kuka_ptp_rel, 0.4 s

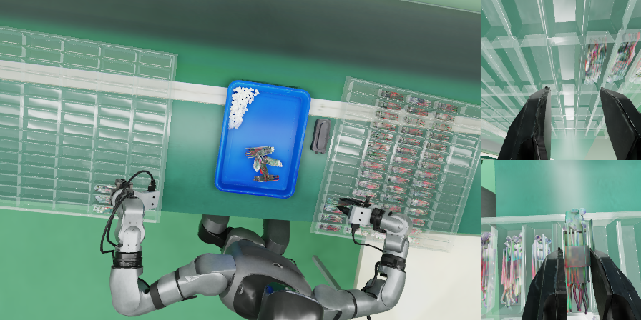R joints -35 -71 42 21 28 -22 78, 223 -202 56, -12 62 -77, 98 18 -1, 19. L joints 69 60 56 -23 31 1 -67, 33 431 78, -7 39 -92, -98 -20 -1, 38. Camera 341 302 991, -12 -17 -98, 39 -91 11

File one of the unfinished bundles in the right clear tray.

R: PTP_REL {A1 -0.46, A2 4.30, A3 0.62, A4 7.24, A5 -2.60, A6 -4.78, A7 0.43}
R: GRIP(0.0)
L: PTP_REL {A1 -9.73, A2 8.55, A3 0.01, A4 16.89, A5 -30.99, A6 -20.72, A7 -5.58}
L: GRIP(38.0)
